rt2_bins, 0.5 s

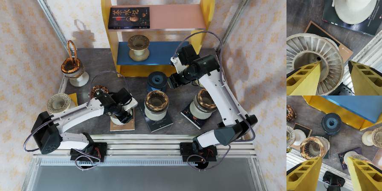R 272 -174 282, 35 16 -92, 43 -90 0, 56. L 170 103 105, 17 -21 -96, -76 -65 0, 57. Camera -177 -13 949, 48 1 -87, 0 -100 -1

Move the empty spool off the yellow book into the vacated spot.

0 128 128 128 128 128 128 101 122 144 175 115 117 134 96
